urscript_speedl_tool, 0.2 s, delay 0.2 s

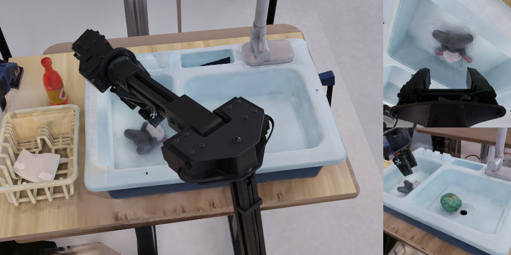R -77 642 512, 39 92 7, -61 20 76, 55. Camera 722, 0 80 60, 100 0 0

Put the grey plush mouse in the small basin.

speedl(in_tool([0.002, 0.002, 0.008, 0.02, 0.00, -0.01]), a=5)
rq_move(1)
